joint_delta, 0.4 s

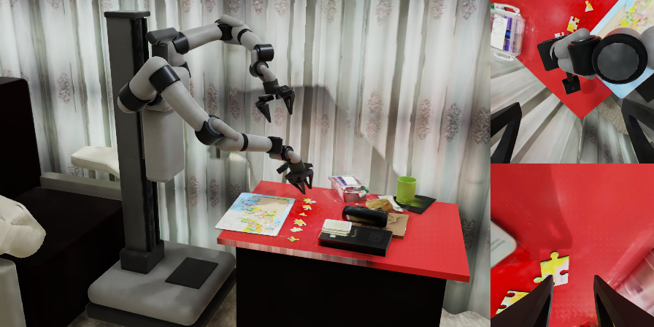R joints -40 -7 -66 -60 -61 3 -54, 502 174 44, 34 21 -92, 43 83 35, 35. L joints -103 51 -86 -108 100 62 12, 398 137 341, 31 -2 -95, -67 -71 -21, 89. Camera 914 -1656 830, -32 88 -34, 94 34 0

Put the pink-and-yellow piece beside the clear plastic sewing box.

R434649446240579596415536
